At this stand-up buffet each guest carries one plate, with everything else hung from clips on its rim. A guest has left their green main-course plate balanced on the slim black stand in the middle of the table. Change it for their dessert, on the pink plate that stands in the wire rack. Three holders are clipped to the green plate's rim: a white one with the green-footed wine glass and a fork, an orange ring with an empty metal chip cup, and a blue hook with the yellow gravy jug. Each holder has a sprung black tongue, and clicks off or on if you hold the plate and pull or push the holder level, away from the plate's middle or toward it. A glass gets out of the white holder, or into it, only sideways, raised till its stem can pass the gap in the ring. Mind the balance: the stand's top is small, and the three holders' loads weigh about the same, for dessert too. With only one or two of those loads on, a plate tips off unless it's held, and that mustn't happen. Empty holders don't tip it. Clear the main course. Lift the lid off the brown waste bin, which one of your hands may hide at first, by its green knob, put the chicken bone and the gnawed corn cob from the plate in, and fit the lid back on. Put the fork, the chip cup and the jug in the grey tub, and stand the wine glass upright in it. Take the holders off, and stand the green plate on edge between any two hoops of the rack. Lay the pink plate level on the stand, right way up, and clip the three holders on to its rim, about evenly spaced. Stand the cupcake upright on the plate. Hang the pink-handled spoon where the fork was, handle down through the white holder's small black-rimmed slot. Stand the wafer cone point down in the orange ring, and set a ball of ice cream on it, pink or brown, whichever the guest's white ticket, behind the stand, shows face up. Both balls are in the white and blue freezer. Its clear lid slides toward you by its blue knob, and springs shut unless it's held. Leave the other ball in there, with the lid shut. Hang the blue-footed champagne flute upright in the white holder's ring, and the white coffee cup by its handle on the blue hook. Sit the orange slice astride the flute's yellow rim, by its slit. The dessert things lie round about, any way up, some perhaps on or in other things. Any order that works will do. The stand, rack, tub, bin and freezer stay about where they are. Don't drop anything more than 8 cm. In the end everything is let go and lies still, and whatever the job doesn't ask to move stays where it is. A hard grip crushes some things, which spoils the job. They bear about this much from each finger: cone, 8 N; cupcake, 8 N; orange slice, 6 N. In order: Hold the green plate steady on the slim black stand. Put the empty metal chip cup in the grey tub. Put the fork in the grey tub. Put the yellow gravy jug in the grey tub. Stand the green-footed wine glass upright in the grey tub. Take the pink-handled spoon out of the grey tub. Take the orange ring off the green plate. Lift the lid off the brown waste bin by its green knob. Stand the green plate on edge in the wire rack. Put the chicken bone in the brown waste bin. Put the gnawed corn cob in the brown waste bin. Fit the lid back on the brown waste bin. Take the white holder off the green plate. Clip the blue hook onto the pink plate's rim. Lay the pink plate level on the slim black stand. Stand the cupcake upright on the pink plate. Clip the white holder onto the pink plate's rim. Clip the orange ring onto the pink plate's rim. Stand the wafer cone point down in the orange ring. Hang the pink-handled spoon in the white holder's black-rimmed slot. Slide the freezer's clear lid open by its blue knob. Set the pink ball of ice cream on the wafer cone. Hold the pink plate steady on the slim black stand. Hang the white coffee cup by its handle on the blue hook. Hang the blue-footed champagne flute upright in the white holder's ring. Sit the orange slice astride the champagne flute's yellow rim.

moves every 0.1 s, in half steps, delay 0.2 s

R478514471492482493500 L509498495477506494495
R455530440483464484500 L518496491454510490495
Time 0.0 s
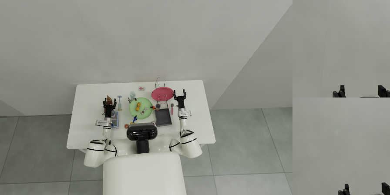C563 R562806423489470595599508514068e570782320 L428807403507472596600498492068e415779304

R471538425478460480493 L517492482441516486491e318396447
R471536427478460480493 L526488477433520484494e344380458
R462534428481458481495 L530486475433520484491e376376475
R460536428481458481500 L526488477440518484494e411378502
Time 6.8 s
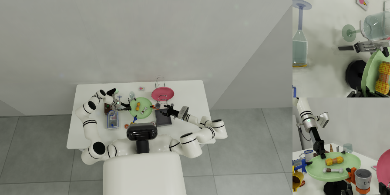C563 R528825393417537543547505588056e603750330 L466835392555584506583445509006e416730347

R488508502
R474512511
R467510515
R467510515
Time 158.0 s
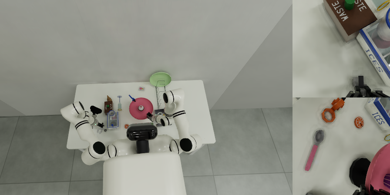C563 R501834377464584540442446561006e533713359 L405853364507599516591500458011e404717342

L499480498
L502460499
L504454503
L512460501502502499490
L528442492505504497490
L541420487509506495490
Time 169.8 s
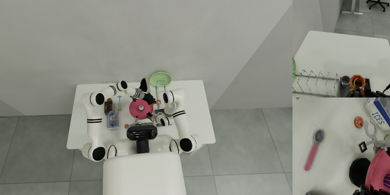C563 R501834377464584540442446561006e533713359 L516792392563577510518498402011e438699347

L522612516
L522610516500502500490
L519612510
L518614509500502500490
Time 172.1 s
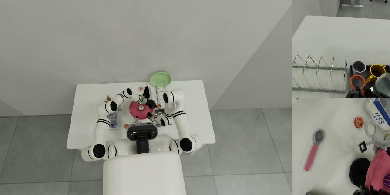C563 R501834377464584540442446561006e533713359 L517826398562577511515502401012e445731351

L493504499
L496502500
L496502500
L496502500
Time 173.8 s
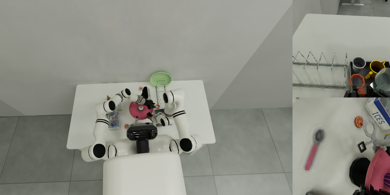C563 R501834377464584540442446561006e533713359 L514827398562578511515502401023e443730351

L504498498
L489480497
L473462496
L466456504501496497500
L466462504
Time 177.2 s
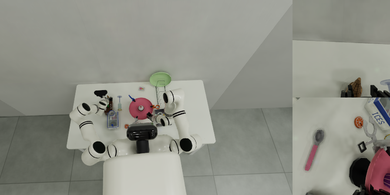C563 R501834377464584540442446561006e533713359 L414843421492577564599501511038e409732344

L501528520
L503526514
L501522511
L503512505500500500495
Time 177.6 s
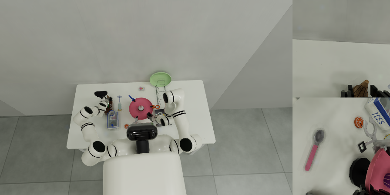C563 R501834377464584540442446561006e533713359 L414848426493576564599500511038e410740343

L504506498500500500495
L502502499500500500495
L501502497498500501495
L500500500498500501495
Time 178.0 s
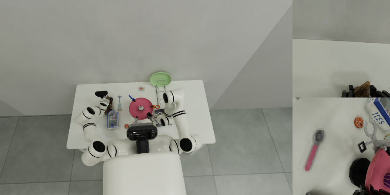C563 R501834377464584540442446561006e533713359 L414849427493576564599500511033e412742343

L503498501
hold
hold
hold
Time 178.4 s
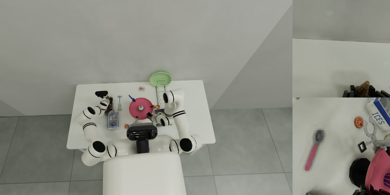C563 R501834377464584540442446561006e533713359 L414849427493576564599500511029e413742343

L497500499500500500495
L498500501500500500495
hold
hold
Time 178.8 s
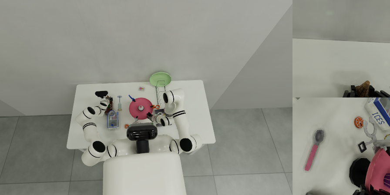C563 R501834377464584540442446561006e533713359 L414849427493576564599500511025e412742343

hold
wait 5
L503480501
L503460501501500497500
L496450509503494494500
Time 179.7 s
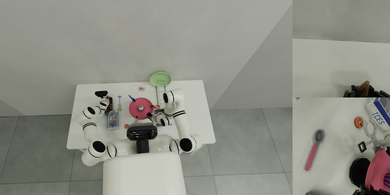C563 R501834377464584540442446561006e533713359 L415849426494577563599500510025e412740344

L493454513502490490500
L509454518500482475500
L517448523501474463500
L519444524500470457500
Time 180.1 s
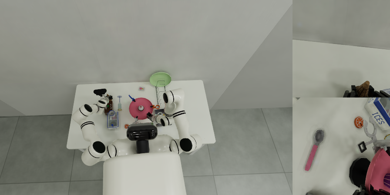C563 R501834377464584540442446561006e533713359 L416840427497578563598489517025e410732344

L522442525498470454500
L523446513497468452500
L522450504498468454500
L524464481494468454500
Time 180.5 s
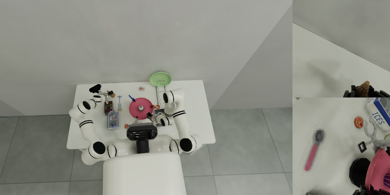C563 R501834377464584540442446561006e533713359 L422829431510578562582458539025e408724344

L523470467491468453500
L524482447486468453500
L523488433485468454500
L522498418483468455500
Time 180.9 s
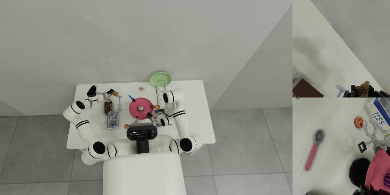C563 R501834377464584540442446561006e533713359 L429824424523576560553438558025e401720339

L518502409483468455500
L517506405481468456500
L517506405480468454500
L517510405480468454500
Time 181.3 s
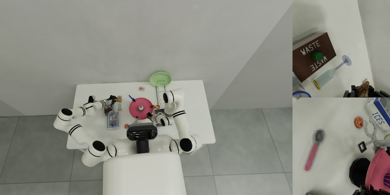C563 R501834377464584540442446561006e533713359 L436824405536574557516435574025e388723327

L519514404481468456500
L519524404481468456500
L520536401480468454500
L519546404483468455500
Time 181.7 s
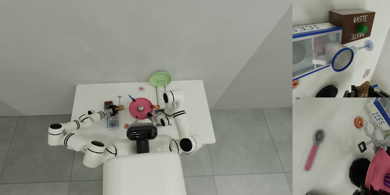C563 R501834377464584540442446561006e533713359 L442826385548567557478446581025e379733309

L517552405484468457500e504570410
L512562408483468459500e514572416
L514566411488472464500
L514562420488474464500
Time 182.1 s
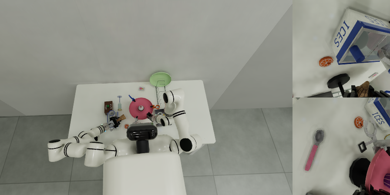C563 R501834377464584540442446561006e533713359 L446837366554557561445469578025e379746293

L514556427488476464500
L511542444491478471500
L511534453491482475500
L506526472493488483500
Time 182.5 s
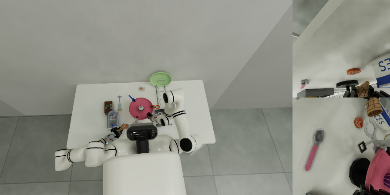C563 R501834377464584540442446561006e533713359 L448848352556549567427491568025e384757285

L502524483496494493500
L501524493e519522490
L501528493
L497524499
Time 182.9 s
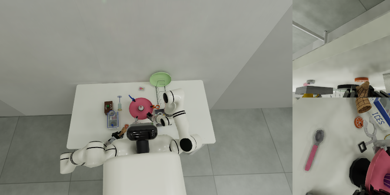C563 R501834377464584540442446561006e533713359 L449853347556546569422500563025e389764282

L497522499
L500512500
L500504500
hold
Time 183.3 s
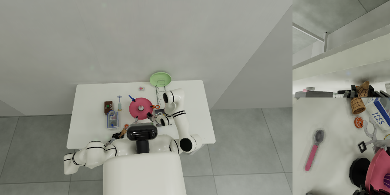C563 R501834377464584540442446561006e533713359 L449857347556546569422500563025e391767282

hold
L497502499500500500510
L497502499500500500510
L499502498500500500506
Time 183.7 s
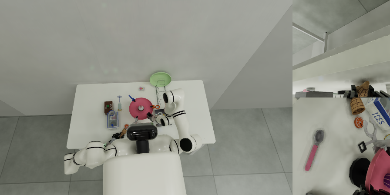C563 R501834377464584540442446561006e533713359 L449857347556546569422500563028e392767282

hold
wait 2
L487490484
L475480470
L470478464496500502500
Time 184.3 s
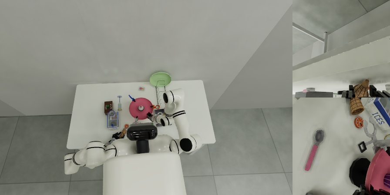C563 R501834377464584540442446561006e533713359 L449856346556545569422500563034e391766281

L472478469494500506500
L484486483489500508500
L489494497485500510500
L502494512472502519507
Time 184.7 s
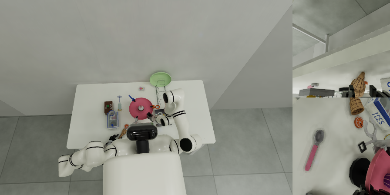C563 R501834377464584540442446561006e533713359 L444852340555550567423501563034e386759278

L509494522459504529507
L520490525459506524500
L508496507468502517500
L510492511464502521500
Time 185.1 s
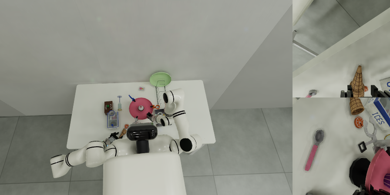C563 R501834377464584540442446561006e533713359 L446851345547573551425503566041e383754277

L512494519455506531507e522558593
L519484535453510536507e520546675
L520482537456514537500
L527484533454512533500
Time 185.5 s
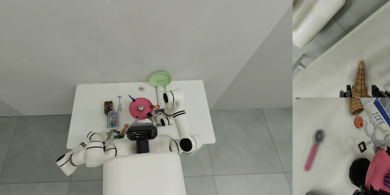C563 R501834377464584540442446561006e533713359 L448850347531592523424509564047e390761290

L526484532452510532507
L529482530453510532507
L531482529453510532505
L530482527451508531500
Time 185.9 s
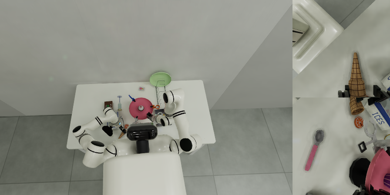C563 R501834377464584540442446561006e533713359 L451848354507599488425513565053e408760326

L525486514473504517500
L516490501490500507500e557486517
L505496497
hold
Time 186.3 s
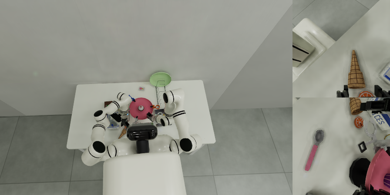C563 R501834377464584540442446561006e533713359 L455846357493594468426517565055e431754343

hold
hold
L500514496
L501528493498500501500
L500538487
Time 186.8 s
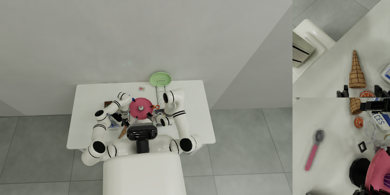C563 R501834377464584540442446561006e533713359 L455847357493594468426517565055e432754343

L500540487
L497538486
L496532488
L499516494500500500495
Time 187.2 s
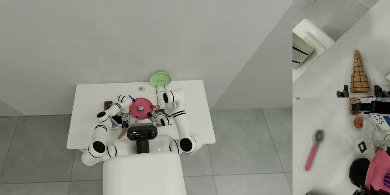C563 R501834377464584540442446561006e533713359 L455854354492594467426517565055e434757341

L501504497500498500495
L500502500500500500495
L500502500499500498495
L500500500500500500495
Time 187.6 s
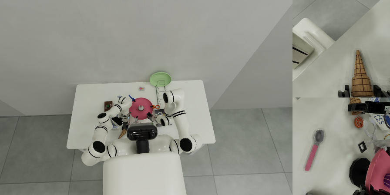C563 R501834377464584540442446561006e533713359 L454856353492594467425517564050e435758341

hold
hold
hold
hold
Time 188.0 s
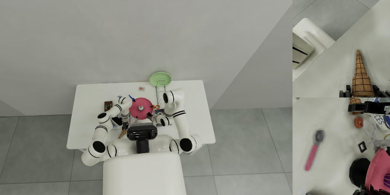C563 R501834377464584540442446561006e533713359 L455856353493594467425517564045e435758341

L498500501500500500495
L500500500500500500495
hold
hold
hold
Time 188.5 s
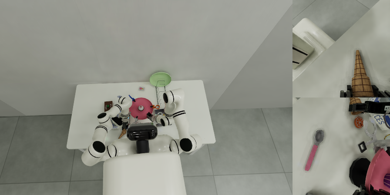C563 R501834377464584540442446561006e533713359 L454856353493594467425517564042e434758341

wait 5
L500478500
L500458500
L500452504502502495500
L504454507506504490500
L510432519515510481500
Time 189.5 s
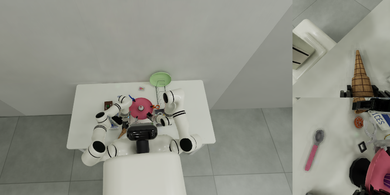C563 R501834377464584540442446561006e533713359 L455850354493594468427517566042e429756341

L518408529523518472500
L519398535526518468500
L520400533526518468500
L531404538524516469500
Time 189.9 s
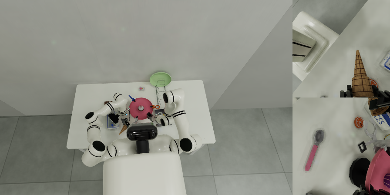C563 R501834377464584540442446561006e533713359 L460832359509598482438520576042e416753340

L541408539523514470500
L557418544523510470500
L567428546519508472500e506500503
L580440548515506474500e525504514
